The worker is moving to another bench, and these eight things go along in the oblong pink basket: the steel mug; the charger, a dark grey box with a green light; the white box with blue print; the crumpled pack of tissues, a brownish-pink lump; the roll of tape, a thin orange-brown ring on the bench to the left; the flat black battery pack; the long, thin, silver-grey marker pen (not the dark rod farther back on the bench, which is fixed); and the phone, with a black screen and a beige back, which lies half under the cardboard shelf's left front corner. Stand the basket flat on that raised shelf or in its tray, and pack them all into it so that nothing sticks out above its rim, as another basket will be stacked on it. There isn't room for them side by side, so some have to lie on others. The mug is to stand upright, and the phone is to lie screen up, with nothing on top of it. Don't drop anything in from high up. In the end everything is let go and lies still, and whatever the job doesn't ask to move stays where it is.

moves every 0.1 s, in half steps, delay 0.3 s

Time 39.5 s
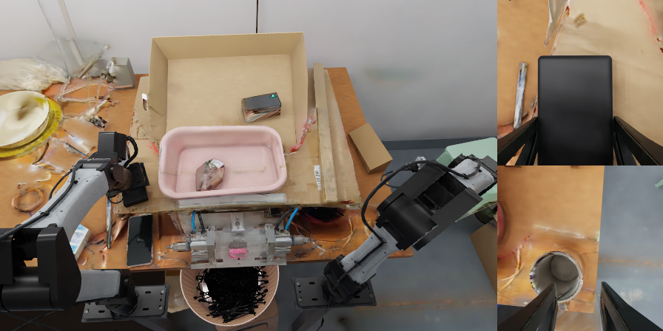C555 R618693352490594534599506512041 L416688367490588546594493533067

L501514496
L501514496
L503514497
L503514497
L501514496
L501514496
L501514496
L501500502
L500488508
L505456505496504499490
L508428502498508500490
L528382503504528501490
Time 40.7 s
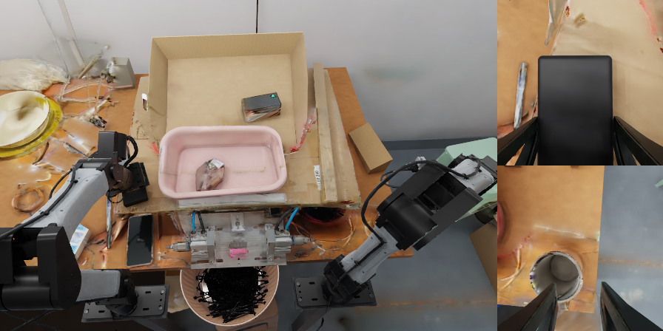C555 R618693352490594534599506512041 L416688367490589545594494533067

L546342515514544503490
L581328524520570503490
L610334521522590501490
L640374518520608501490
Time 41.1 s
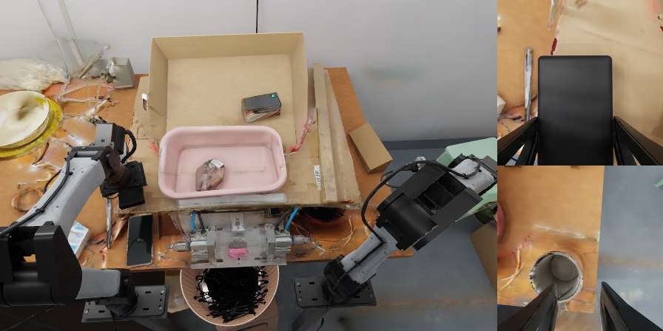C555 R618693352490594534599506512041 L418681362493594533596498528067

L656412518518616500490
L669452515514620501490
L674470512512620501490
L677474510515618498490
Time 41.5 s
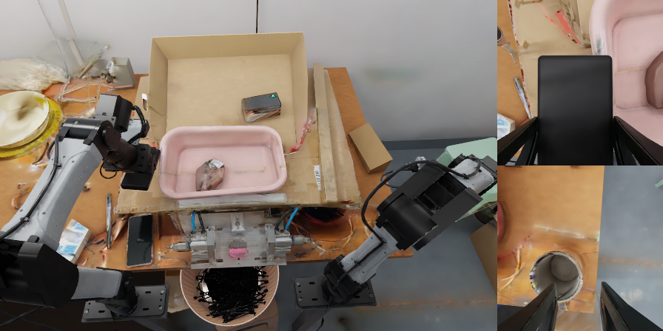C555 R618693352490594534599506512041 L435661364508592537599498483067

L677472510518614494490
L677474510519606490490
L679476511519602488490
L673484510520590486490
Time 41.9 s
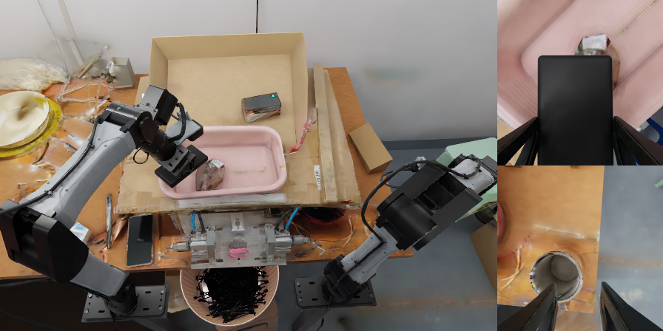C555 R618693352490594534599506512041 L462661365526593525570499429067

L665492508518582486490
L629506505516560485490
L598514503514544485490
L556508499510526486490
